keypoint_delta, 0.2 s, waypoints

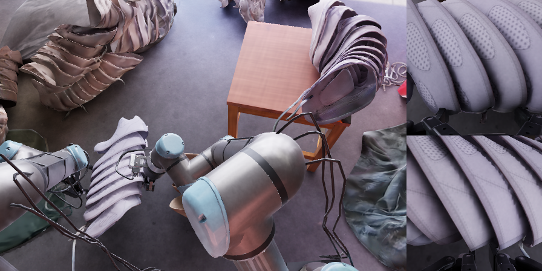R -281 1053 376, -44 90 0, 0 1 100, 22. L -479 1046 374, 49 87 1, 2 0 -100, 88. Camera 1206, -6 88 46, 100 7 0

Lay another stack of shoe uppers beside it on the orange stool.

R536436531499500505499500496 L542440532501500500502500500
